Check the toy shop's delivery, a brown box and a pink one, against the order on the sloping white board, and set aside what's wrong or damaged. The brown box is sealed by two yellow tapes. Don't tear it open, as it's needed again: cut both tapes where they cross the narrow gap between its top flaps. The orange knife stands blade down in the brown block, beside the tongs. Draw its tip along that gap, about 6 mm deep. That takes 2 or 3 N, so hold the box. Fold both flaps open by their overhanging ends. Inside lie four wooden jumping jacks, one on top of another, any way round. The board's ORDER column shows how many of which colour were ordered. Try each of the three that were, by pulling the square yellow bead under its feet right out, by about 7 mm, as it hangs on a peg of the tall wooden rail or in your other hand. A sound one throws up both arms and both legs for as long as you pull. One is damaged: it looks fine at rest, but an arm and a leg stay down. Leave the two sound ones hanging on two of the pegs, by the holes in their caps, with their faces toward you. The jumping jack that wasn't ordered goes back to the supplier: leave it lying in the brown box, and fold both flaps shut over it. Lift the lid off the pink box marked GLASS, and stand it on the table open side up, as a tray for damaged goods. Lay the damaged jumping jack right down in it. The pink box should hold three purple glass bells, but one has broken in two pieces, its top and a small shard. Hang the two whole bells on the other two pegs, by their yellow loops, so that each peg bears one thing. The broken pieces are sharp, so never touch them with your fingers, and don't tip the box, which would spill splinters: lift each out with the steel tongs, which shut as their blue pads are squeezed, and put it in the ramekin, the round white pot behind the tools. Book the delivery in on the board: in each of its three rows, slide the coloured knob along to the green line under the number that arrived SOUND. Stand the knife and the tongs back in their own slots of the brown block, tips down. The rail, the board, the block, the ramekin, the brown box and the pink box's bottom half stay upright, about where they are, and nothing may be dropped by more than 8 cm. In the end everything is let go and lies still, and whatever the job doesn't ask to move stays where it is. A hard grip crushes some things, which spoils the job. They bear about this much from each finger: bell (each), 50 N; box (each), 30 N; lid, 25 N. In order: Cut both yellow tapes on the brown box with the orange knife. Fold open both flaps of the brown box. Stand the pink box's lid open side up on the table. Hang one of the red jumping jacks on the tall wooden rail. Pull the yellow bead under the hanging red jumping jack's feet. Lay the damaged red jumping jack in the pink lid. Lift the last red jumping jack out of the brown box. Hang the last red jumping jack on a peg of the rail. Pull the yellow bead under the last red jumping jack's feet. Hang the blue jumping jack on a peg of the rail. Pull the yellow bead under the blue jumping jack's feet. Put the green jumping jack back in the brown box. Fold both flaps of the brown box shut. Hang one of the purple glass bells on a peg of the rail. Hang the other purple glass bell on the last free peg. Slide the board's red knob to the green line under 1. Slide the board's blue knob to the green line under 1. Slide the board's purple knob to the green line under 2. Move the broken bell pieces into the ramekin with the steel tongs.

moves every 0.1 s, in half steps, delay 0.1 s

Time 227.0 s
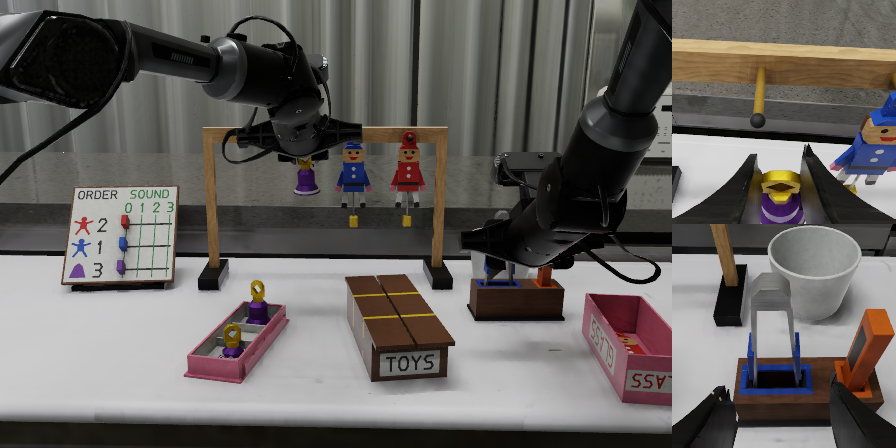C515 R551562433500552585600499500050 L486535464503547588600496498019

L476456505511494509500
L476456503511494509500
L478462503508496508500
L484466503508498506500
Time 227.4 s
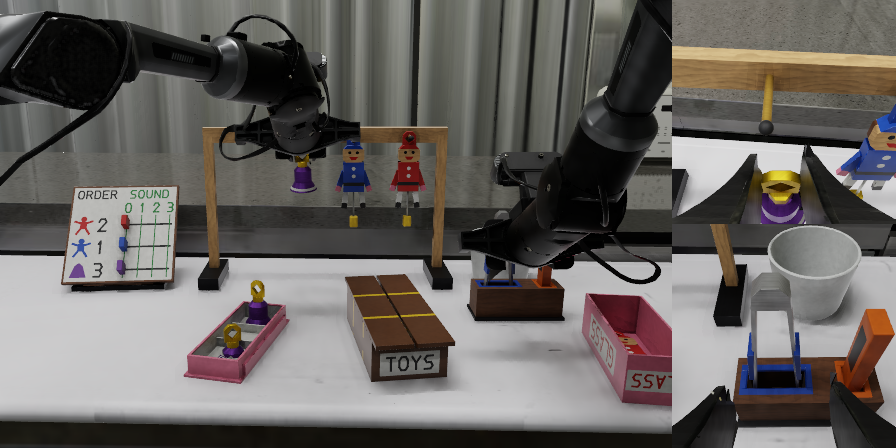C515 R551562433500552585600499500050 L485533465501546589600498500019

L490472501506498504500
L496482500
L500492498
hold
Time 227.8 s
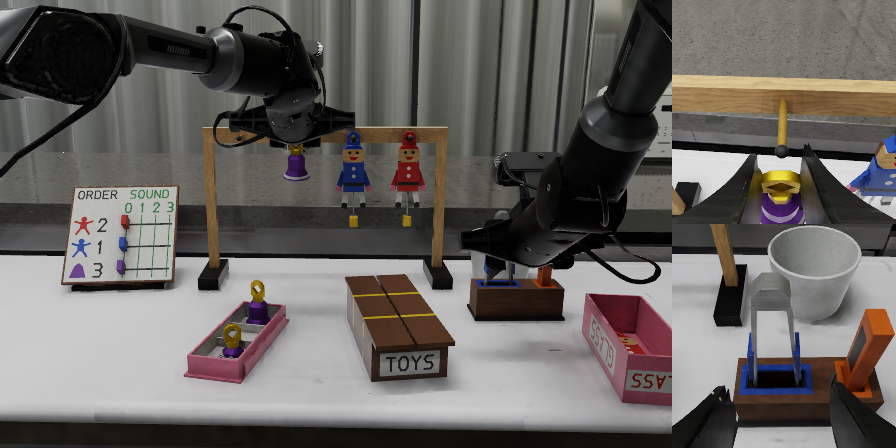C515 R551562433500552585600499500050 L483529465499543590600501501019

hold
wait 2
L502496506
L501490512
L501492518
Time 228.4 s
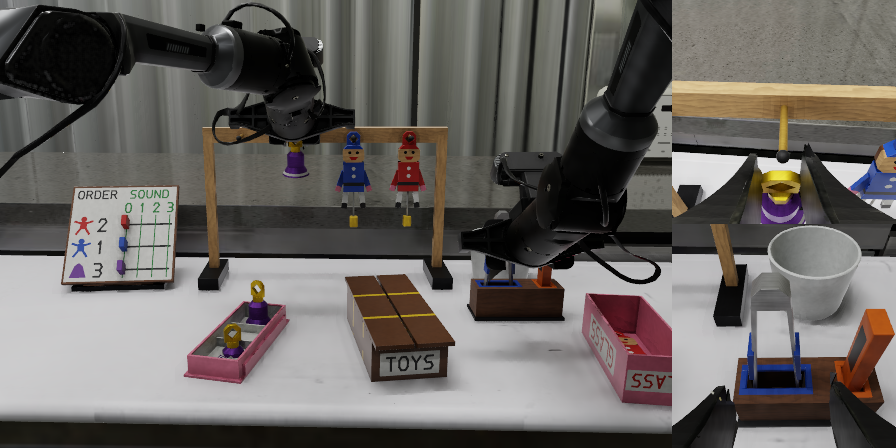C515 R551562433500552585600499500050 L483527465499542591600501501019

L501510520
L499518524
L497514526
L497516524
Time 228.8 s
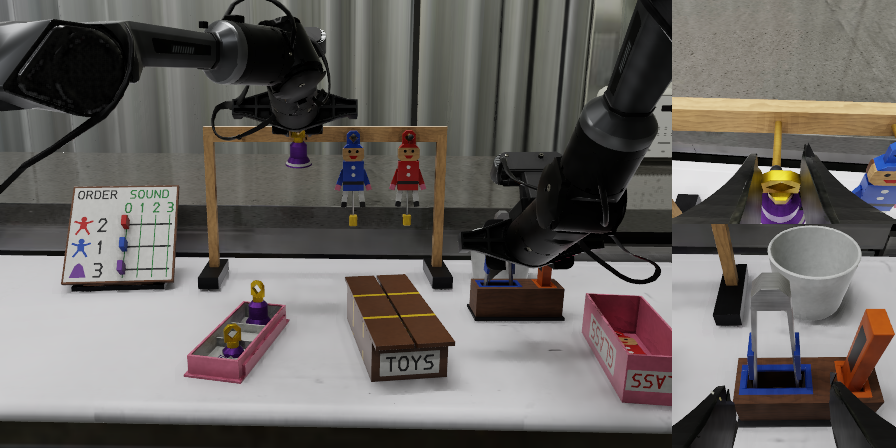C515 R551562433500552585600499500050 L484525468499542591600501501019

L499518524
L499520524
L497522526
L497520522
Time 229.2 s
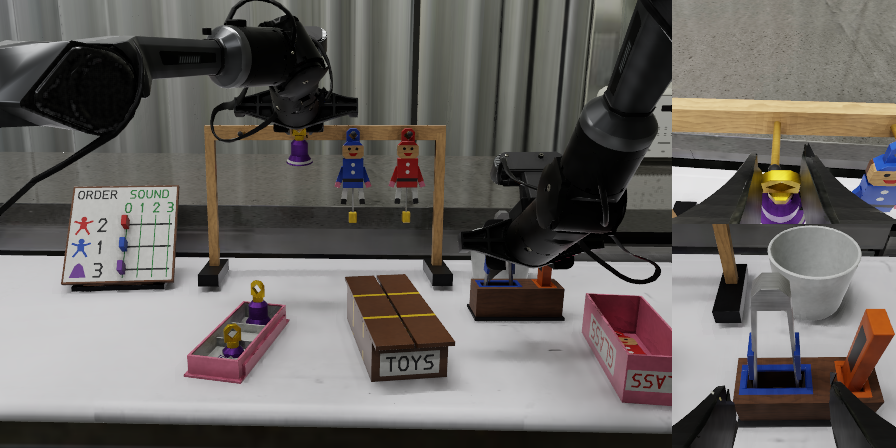C515 R551562433500552585600499500050 L484525470499542591600501501019

L495518516
L493516514
L493516512
L493516512
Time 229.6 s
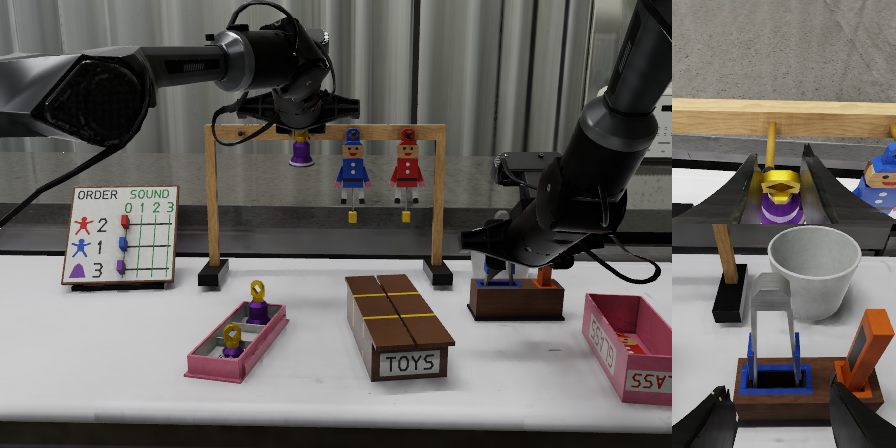C515 R551562433500552585600499500050 L484526471499543590600501501019

L493516512
L493514510
L495514510
L502504504
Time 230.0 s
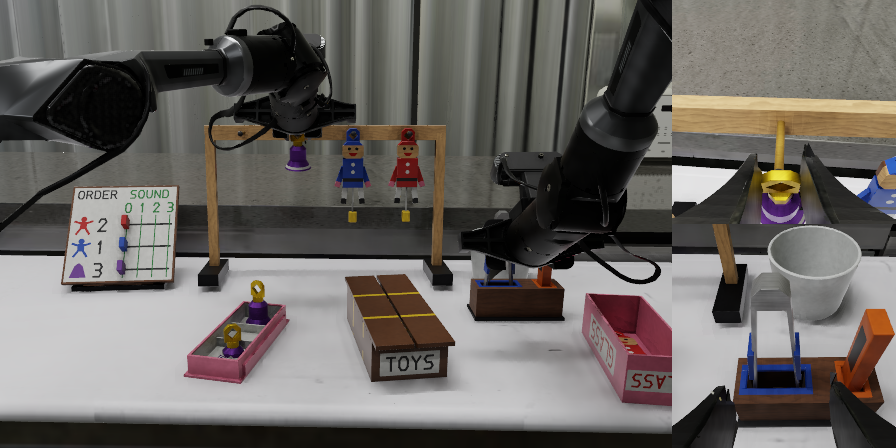C515 R551562433500552585600499500050 L483528472498544590600501502019

L510492497
L510494495
L510494495
L510494495
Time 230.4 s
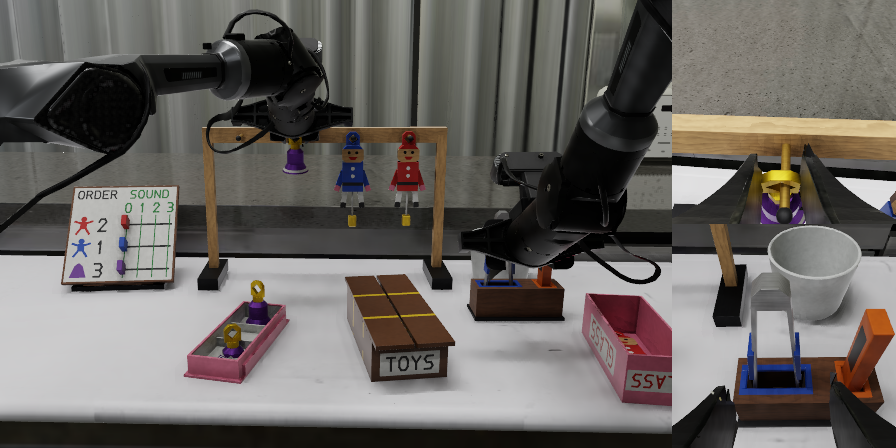C515 R551562433500552585600499500050 L482529473498544590600501502019

L508494496
L506494496
L504496498
L502496498
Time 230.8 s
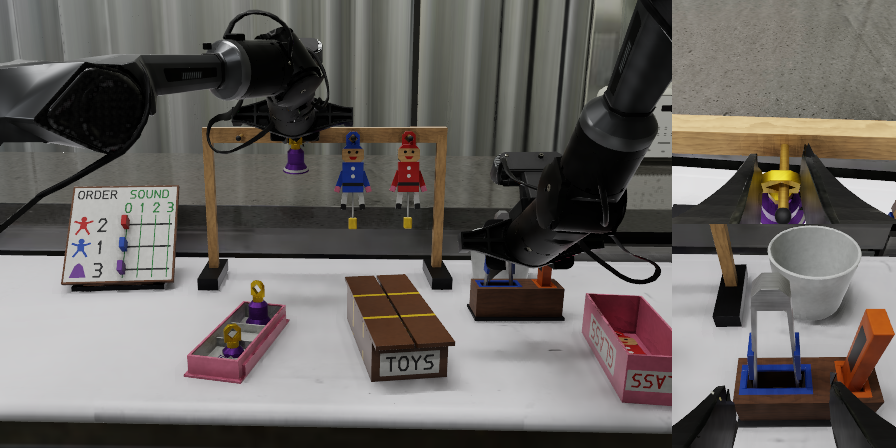C515 R551562433500552585600499500050 L482529473498544590600501502019

L502494498
L502496498
L502494498
L500496498
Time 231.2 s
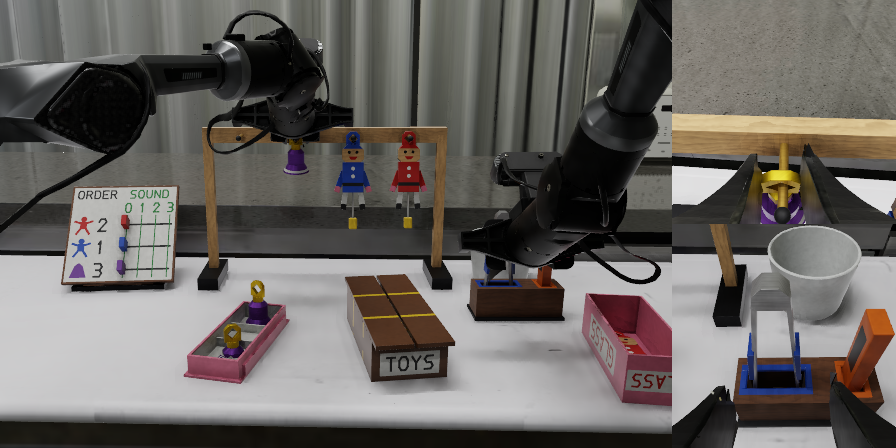C515 R551562433500552585600499500050 L482529473498544590600501501019

hold
hold
hold
hold
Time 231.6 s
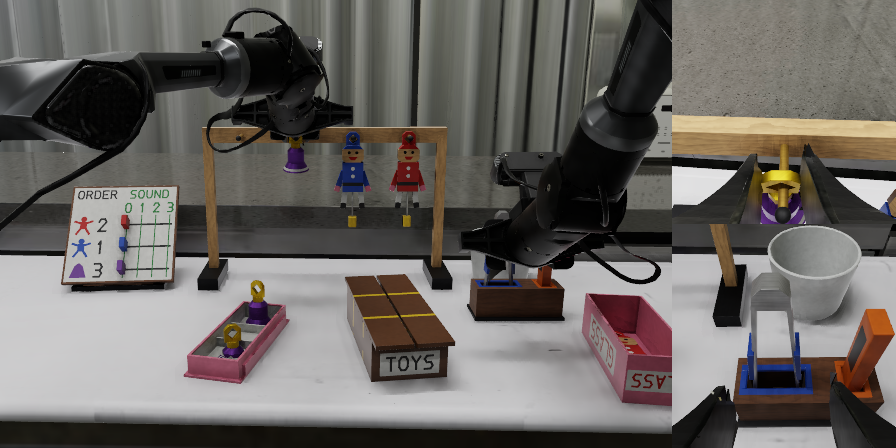C515 R551562433500552585600499500050 L482528473498544590600501501019

hold
hold
hold
hold
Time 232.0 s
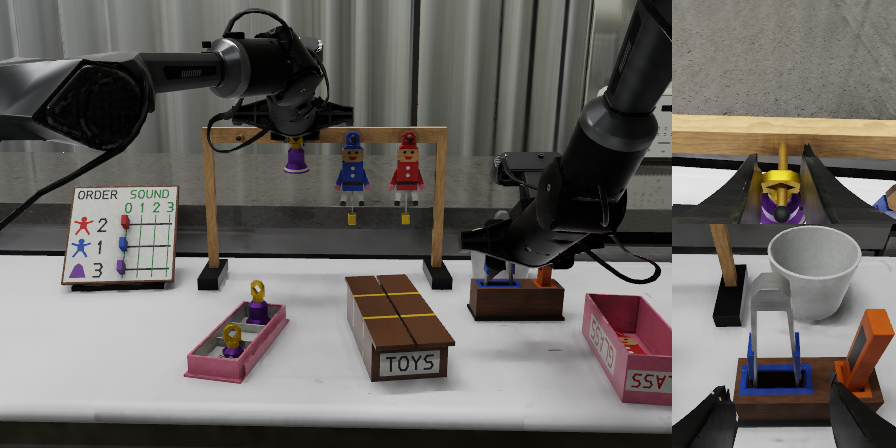C515 R551562433500552585600499500050 L482528473499544590600501501019

hold
hold
hold
hold
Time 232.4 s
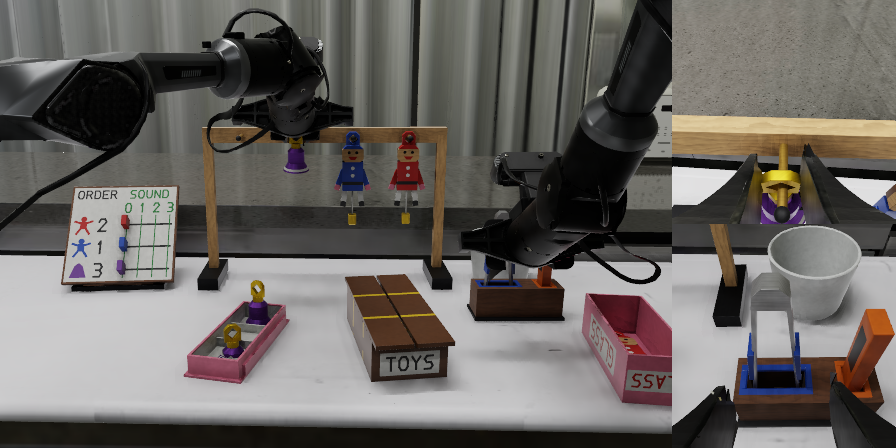C515 R551562433500552585600499500050 L482528473498544590600501501019

hold
hold
hold
hold
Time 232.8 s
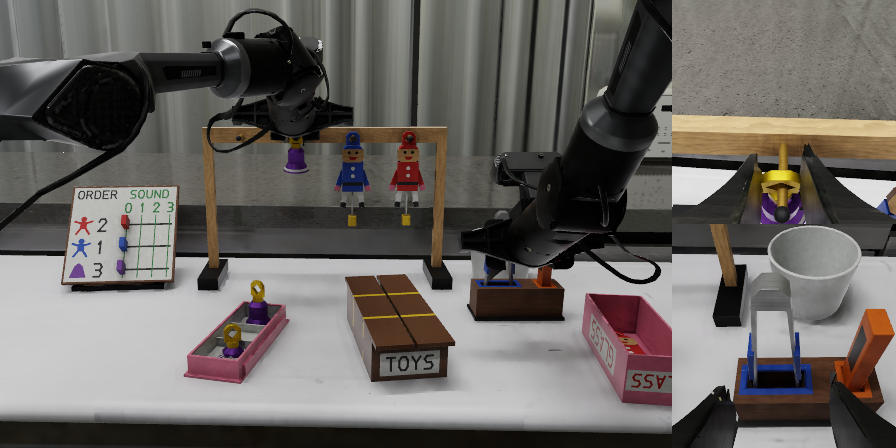C515 R551562433500552585600499500050 L482528473498544590600501501019

hold
hold
hold
hold
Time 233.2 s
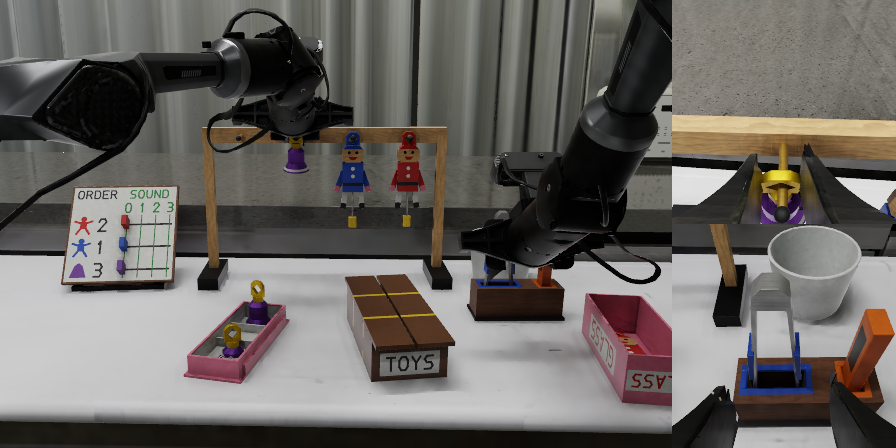C515 R551562433500552585600499500050 L482528473498544590600501501019

hold
hold
hold
hold
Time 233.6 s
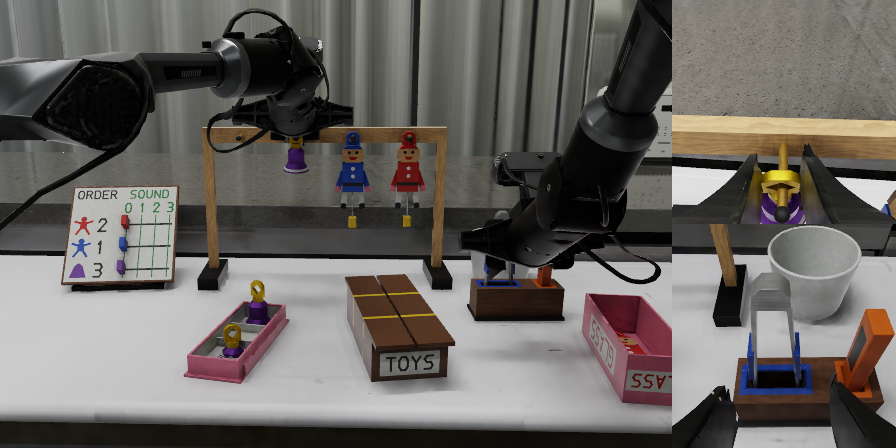C515 R551562433500552585600499500050 L482528473498544590600501501019

hold
hold
hold
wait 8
L500500500500500500515
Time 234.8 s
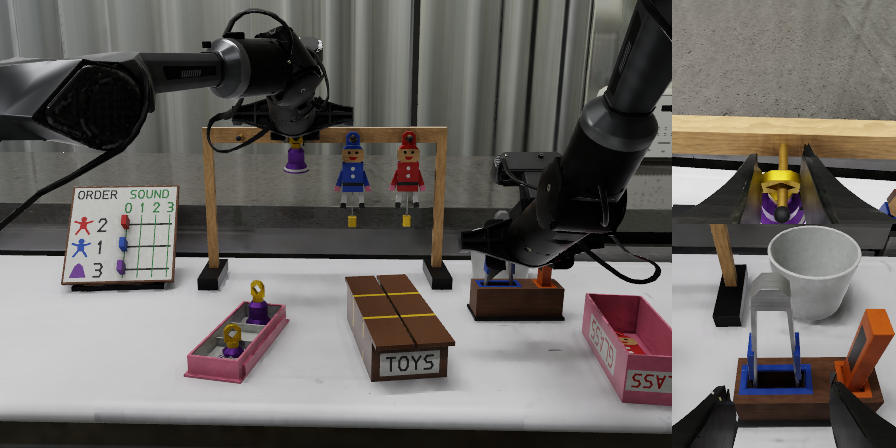C515 R551562433500552585600499500050 L482528473498544590600501501019

L500500500500500500515
L500500500500500500510
hold
hold
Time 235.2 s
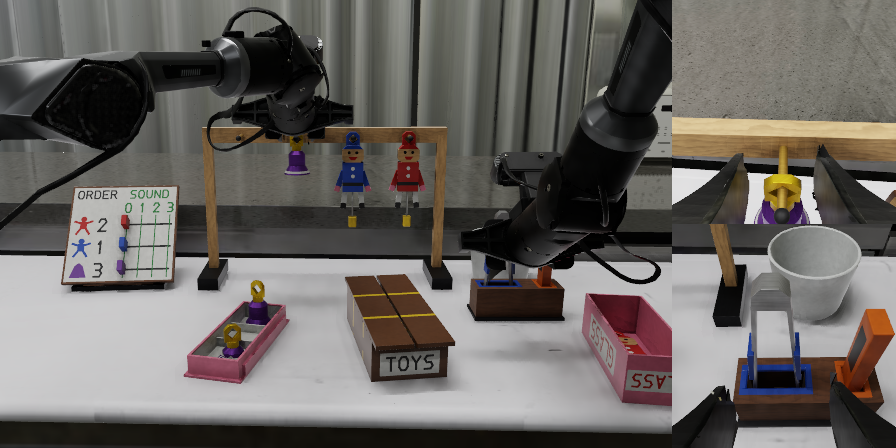C515 R551562433500552585600499500050 L482528473499543590600501501033

hold
hold
L504496472
L507492442
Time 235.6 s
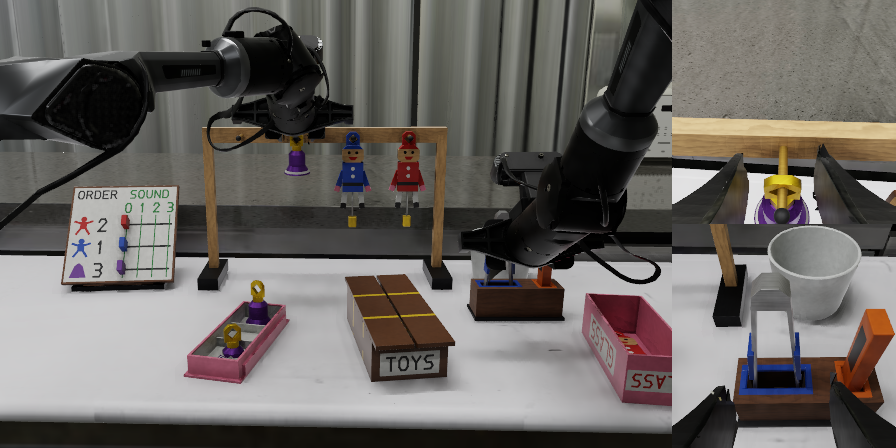C515 R551562433500552585600499500050 L482528472498544590600501501033

L509488443
L505494438498508500500
L496508432494514504500
L480536431484522509500
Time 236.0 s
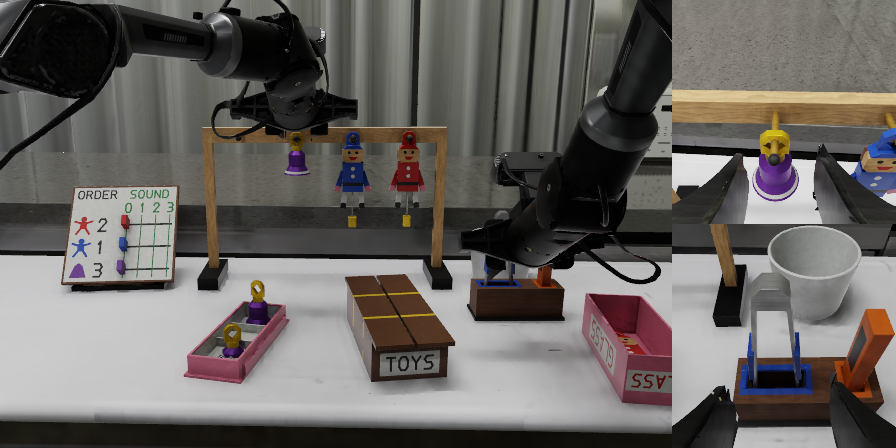C515 R551562433500552585600499500050 L483526461502545590600501497033

L473552437481530511500
L471564442481536511500
L467574442480536509500
L472564458482526507500
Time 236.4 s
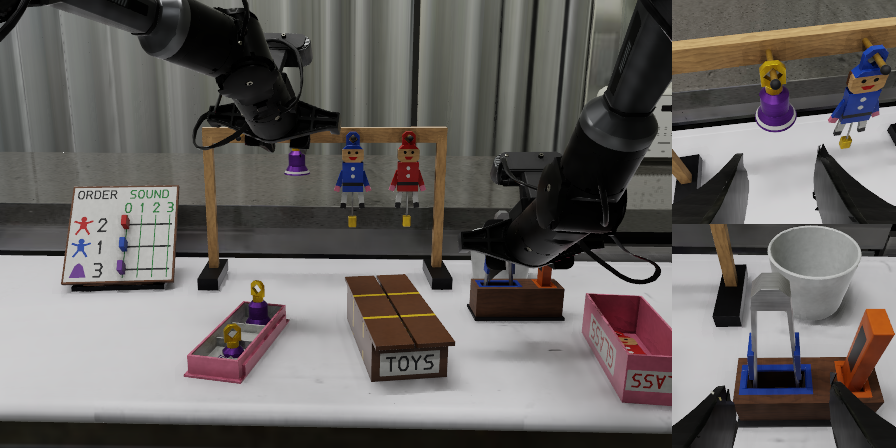C515 R551562433500552585600499500050 L481530451515551585598505479033

L474566455486524503500
L473570451486524499500
L473576445486526497500
L473582447488524497500
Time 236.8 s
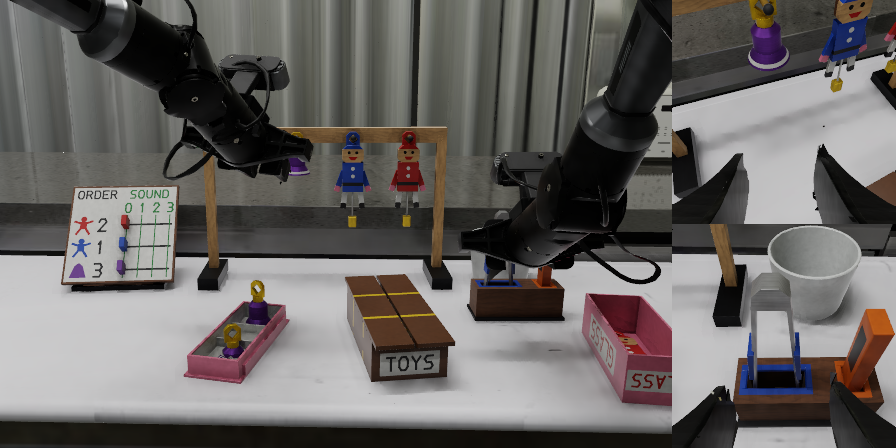C515 R551562433500552585600499500050 L476537442528556578593506463033

L475586449490520493500
L477586453491518490500
L484568469494512492500
L489564483496506492500
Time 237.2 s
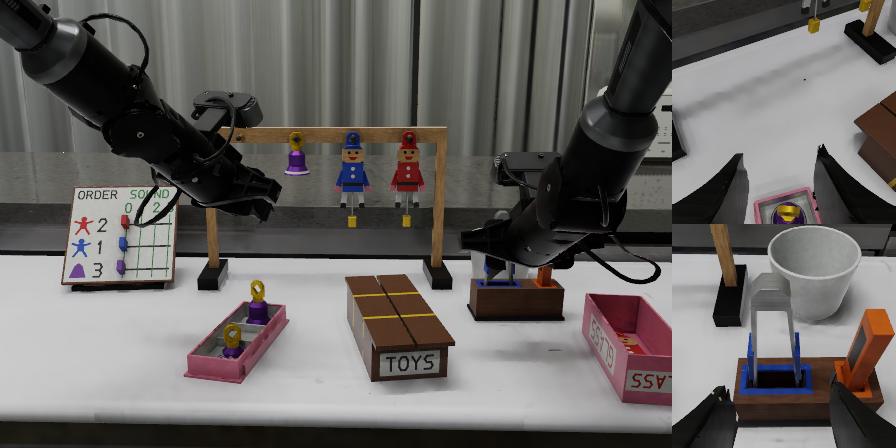C515 R551562433500552585600499500050 L472547433539558571586504449033

L494560492495500490500
L494560496495500490500
L492562500494498492500
L492562502494496492500
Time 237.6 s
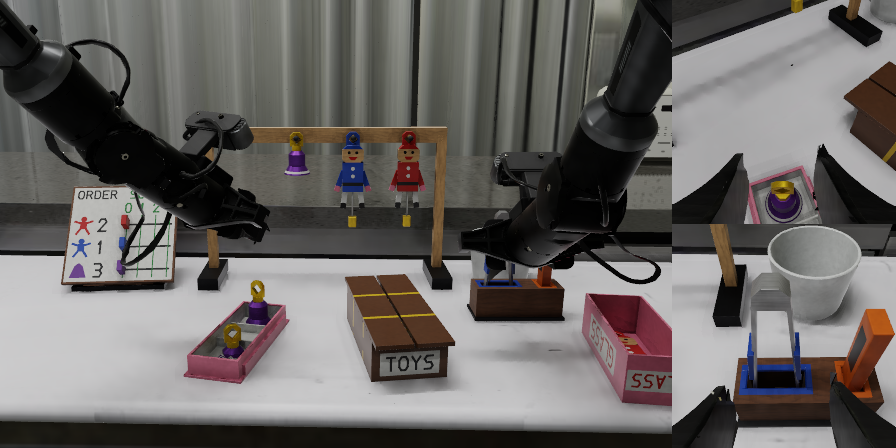C515 R551562433500552585600499500050 L471552429544557570583505444033

L494560502492496492500
L494556504492494492500
L492554504492494492500
L492552504492494492500
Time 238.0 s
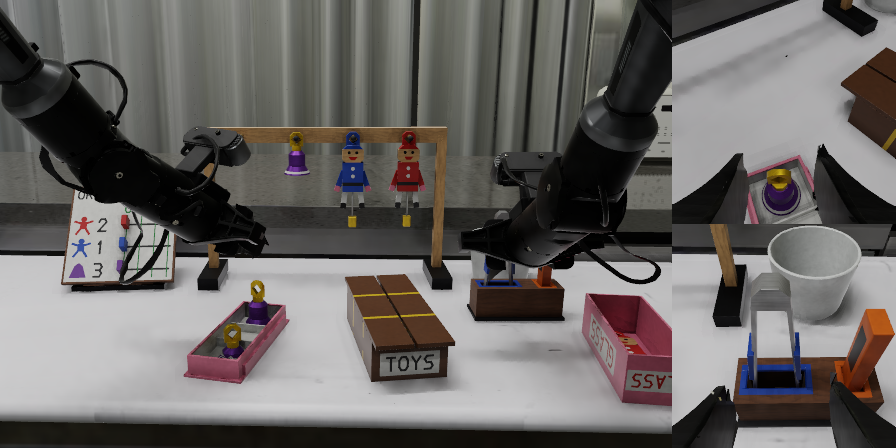C515 R551562433500552585600499500050 L471556428546556569581505442033

L492552504492494492500
L492548506492492492500
L492542508492492492500
L492538508492490492500
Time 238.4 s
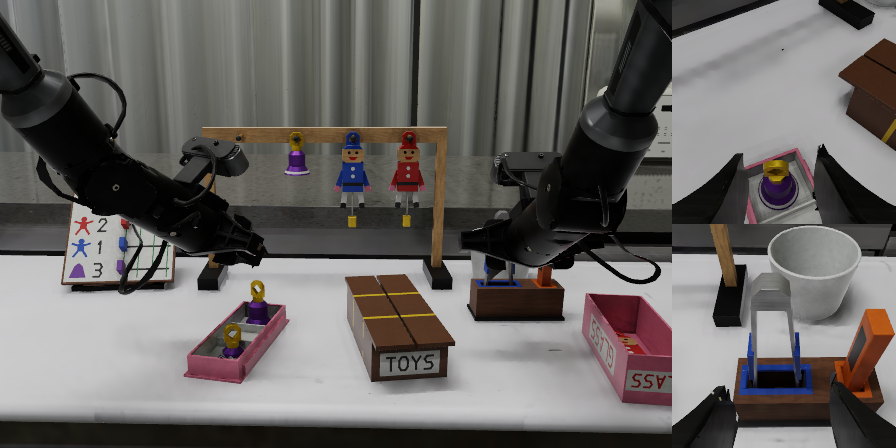C515 R551562433500552585600499500050 L471558428548556568580504440033

L492536508492490492500
L492536508492490494500
L492536508492490492500
L492528506492492494500
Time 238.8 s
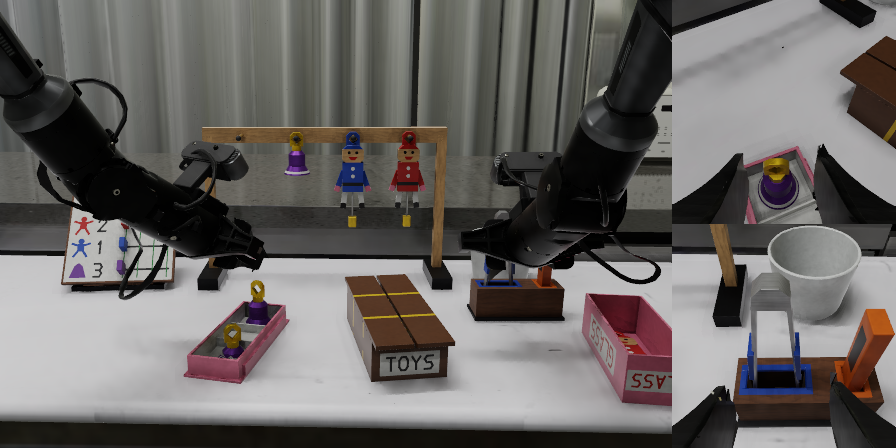C515 R551562433500552585600499500050 L470560428547556568581503441033

L494516504496494496500
L498504504
hold
hold
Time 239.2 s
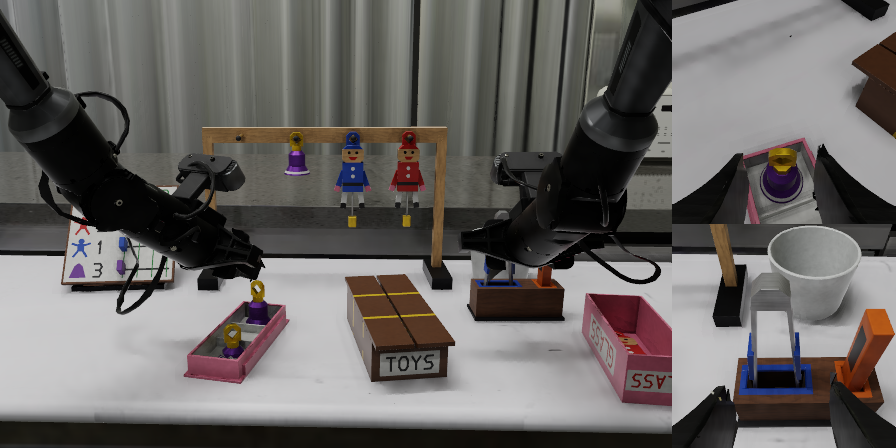C515 R551562433500552585600499500050 L469563429546557568583500444033

hold
hold
L510512507
L515522515
L519526519500498500500
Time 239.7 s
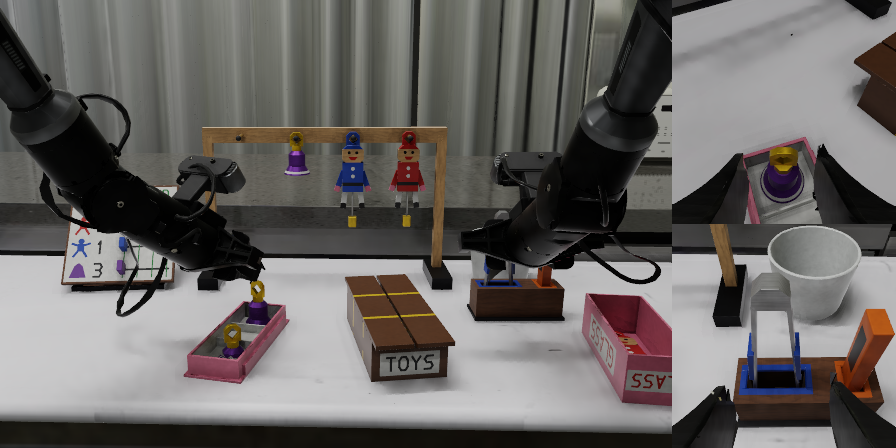C515 R551562433500552585600499500050 L469564429546558568583500444033

L515514513
L517508511
L515506511
L515506513
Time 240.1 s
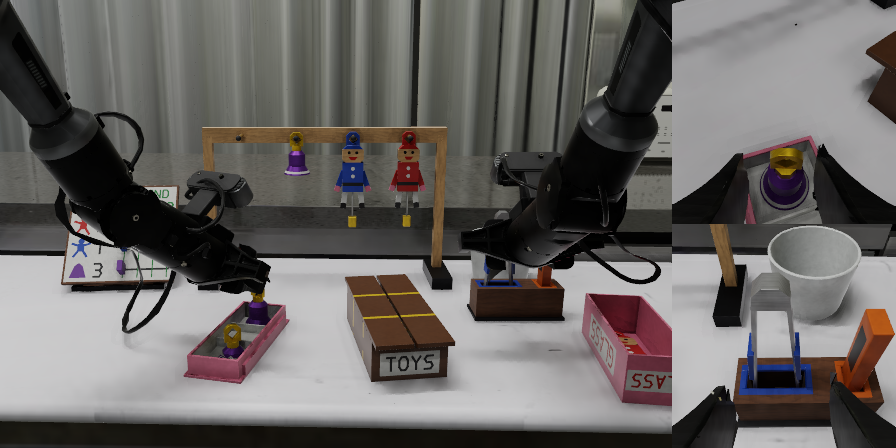C515 R551562433500552585600499500050 L471569431544559568584500445033

L515506511
L515504511504500498500
L517504511
L515502509
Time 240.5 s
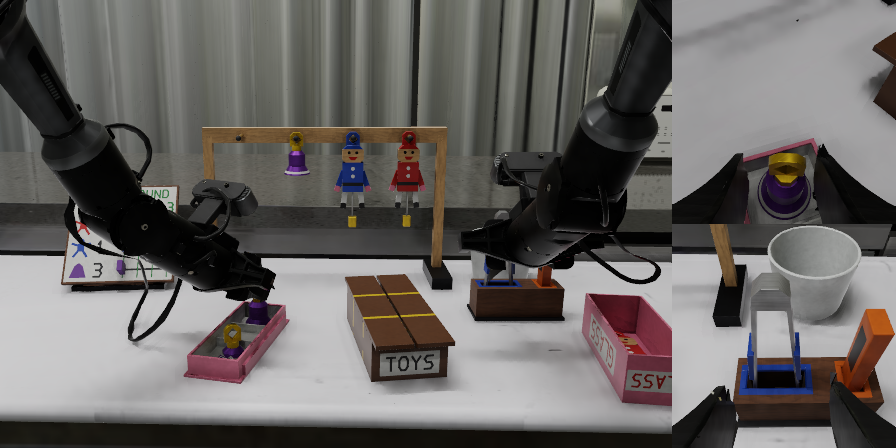C515 R551562433500552585600499500050 L472572433544559568584500446033

L512496507
L510492503
L510488501
L510488501
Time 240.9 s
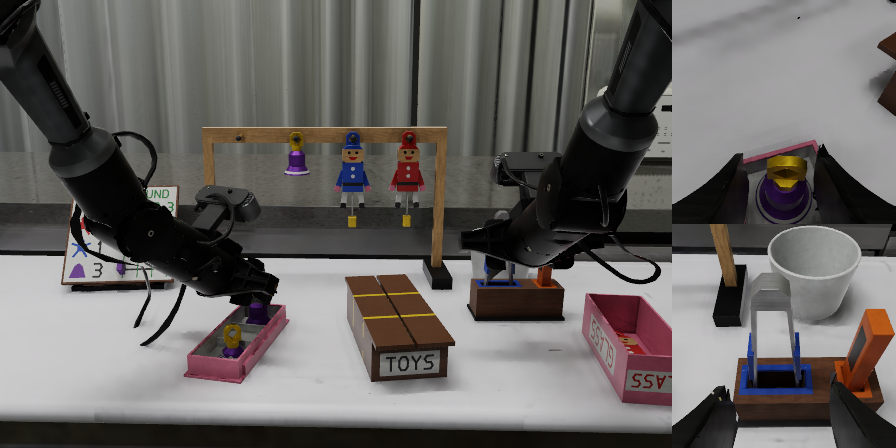C515 R551562433500552585600499500050 L472573434544558568584500446033

L508488502
L508488502
L506490502
L506490502
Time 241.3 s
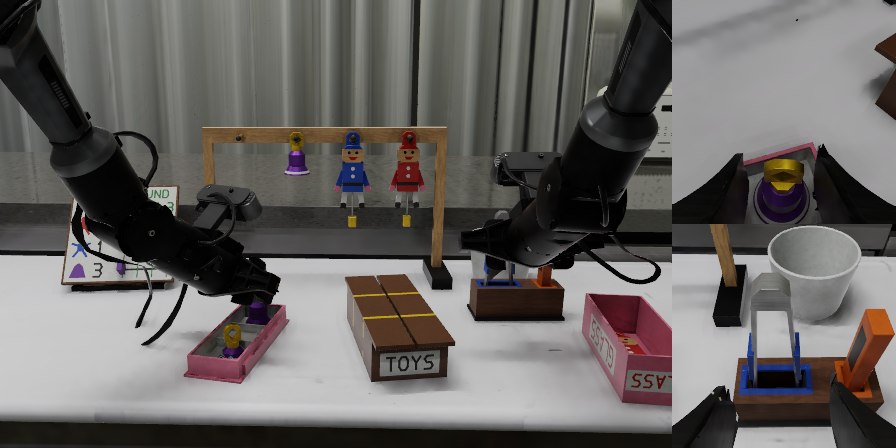C515 R551562433500552585600499500050 L473573434544558568584500446033

L504492502
L502494502
hold
hold
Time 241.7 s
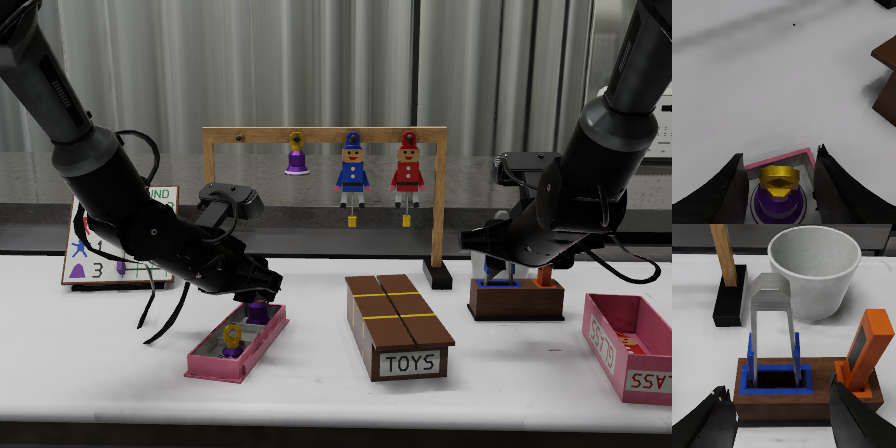C515 R551562433500552585600499500050 L474572434545557569584500446033

L500498500500500500495
L500498500500500500495
L500498500500500500490
L500498500500500500490
L500498500500500500490
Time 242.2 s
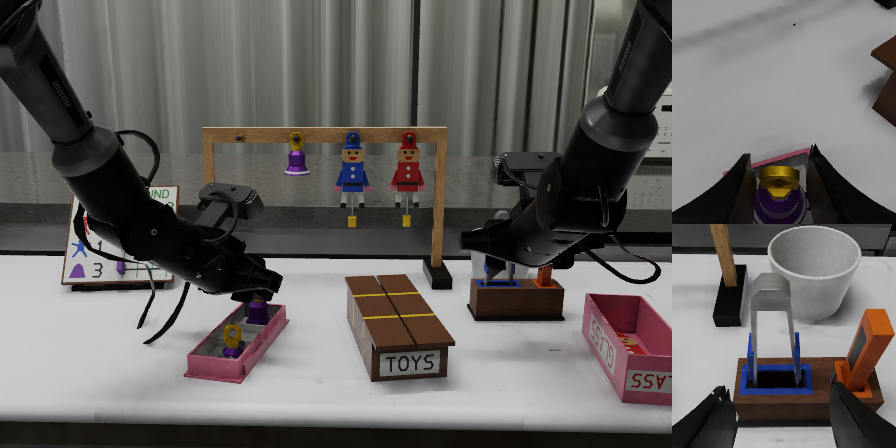C515 R551562433500552585600499500050 L474572434545557569584500446023

L500498500500500500490
L500498500500500500490
L500498500500500500495
L500498500500500500495
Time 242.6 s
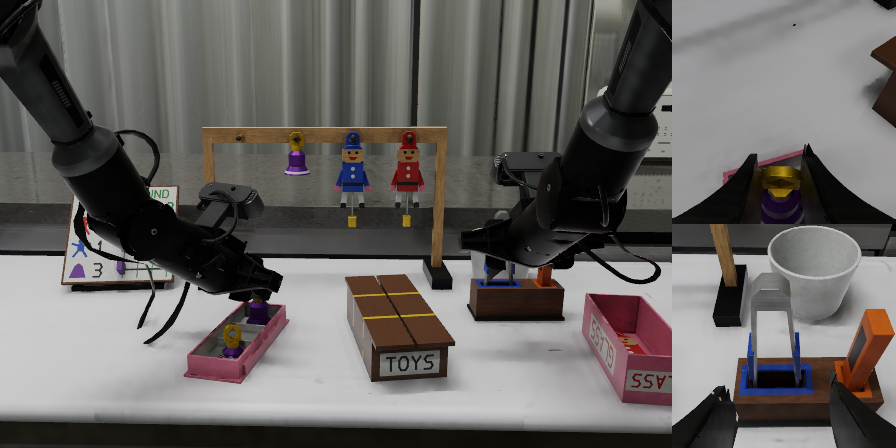C515 R551562433500552585600499500050 L474572434545557569584500446019

L500498500500500500495
L500500500500500500505
L498486500
L498472502
L498452502
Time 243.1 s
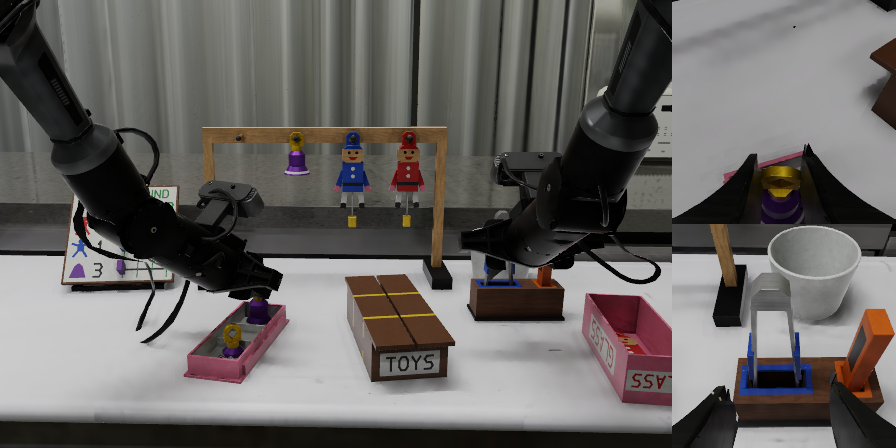C515 R551562433500552585600499500050 L474571434545557569584500446019

L496440502
L496420500502496498500
L498406498502494496500
L490390503498482498500
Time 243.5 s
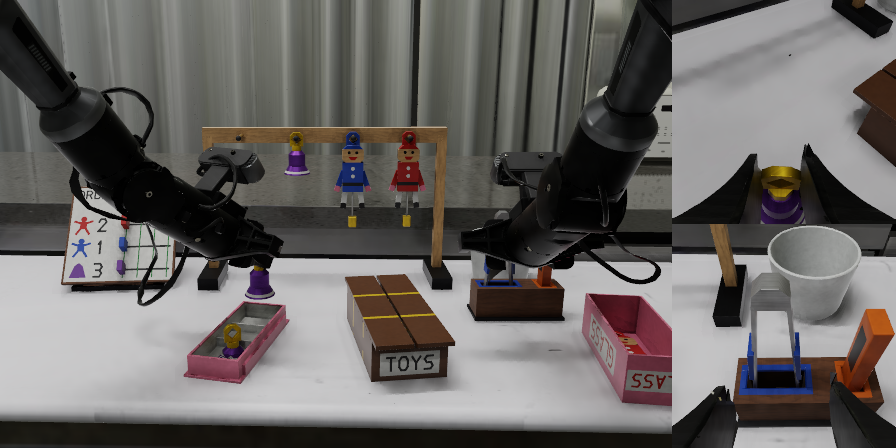C515 R551562433500552585600499500050 L474557434545555570584500446019

L484382509492472500500
L473394522490462503500
L462412534490454503500
L453440549492452504500
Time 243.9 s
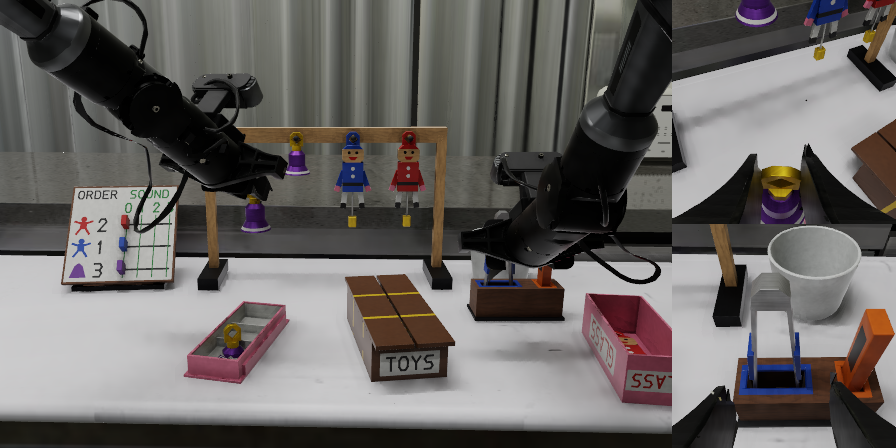C515 R551562433500552585600499500050 L472539437535556575591499458019

L449458559494452506500
L456478567492450504500
L460498570492450506500
L469512548492464508500
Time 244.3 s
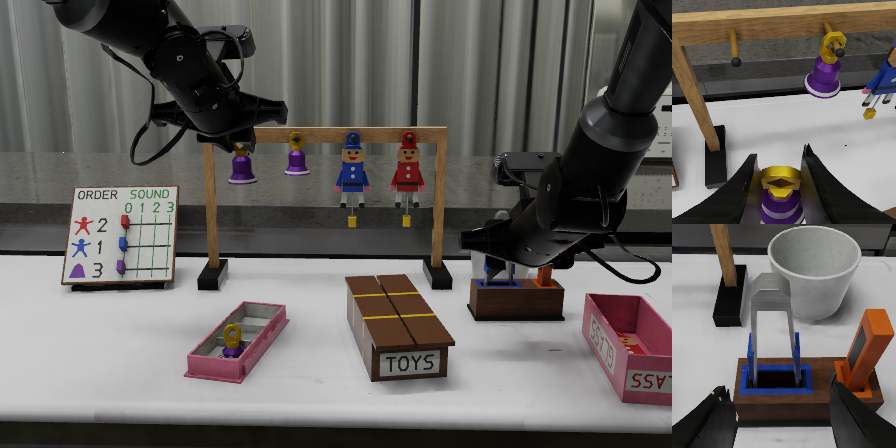C515 R551562433500552585600499500050 L466528449513556581599496486019

L472518546495474510500
L476516545499482510500
L477512549499484510500
L474512543498486508500
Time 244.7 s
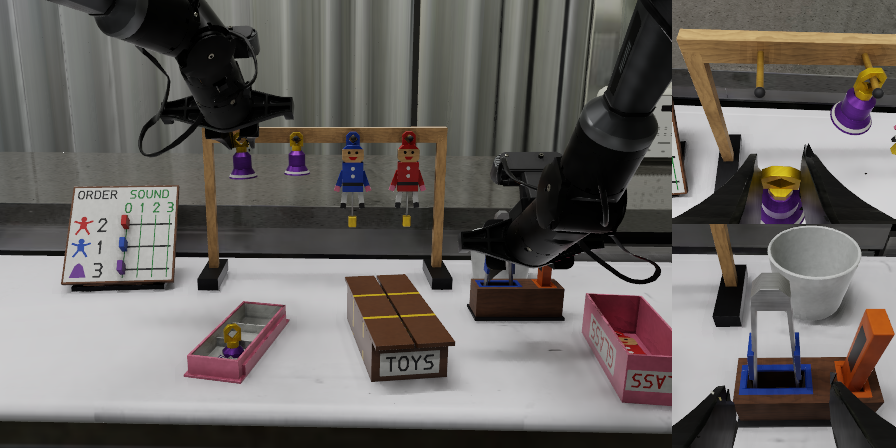C515 R551562433500552585600499500050 L466528455506557582600496495019

L474510537499488510500
L474510530499492510500
L475510525499494510500
L475508521497494510500
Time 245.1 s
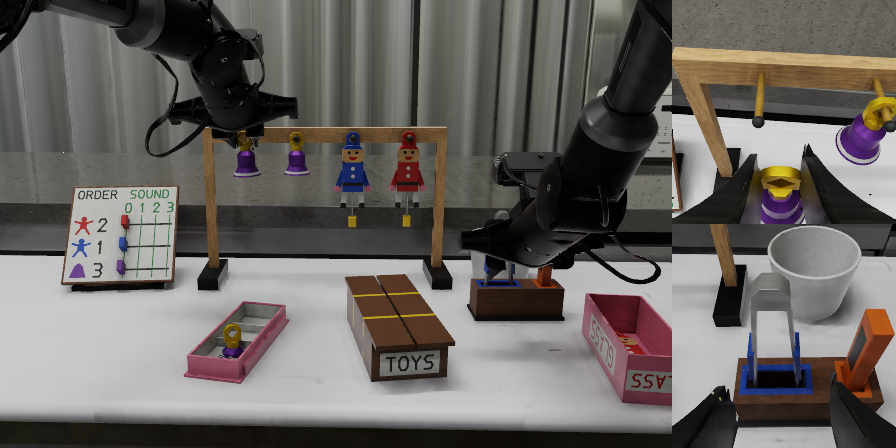C515 R551562433500552585600499500050 L466529460504556582600496498019

L475508521497494510500
L475508519497494510500
L475506519499494510500
L477506513499496510500
